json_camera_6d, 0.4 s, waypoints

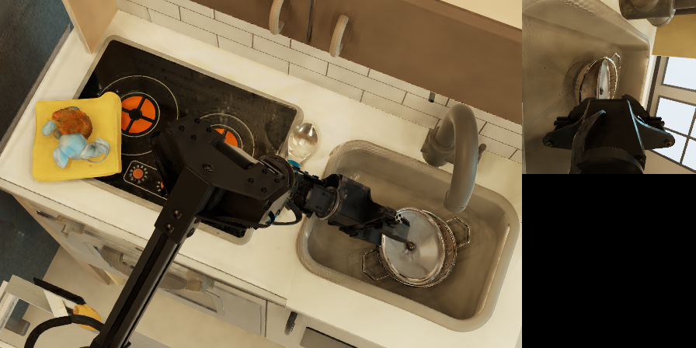R 154 69 943, 80 36 48, 56 -16 -82, 31. Camera 989, 0 -32 -95
{"arm": {"position": [0.154, 0.069, 0.943], "rotation": [0.215, -0.920, 0.329, 0.556, -0.162, -0.815], "gripper": 0.031}}

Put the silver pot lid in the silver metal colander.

{"arm": {"position": [0.156, 0.068, 0.945], "rotation": [0.210, -0.924, 0.319, 0.747, -0.059, -0.663], "gripper": 0.031}}
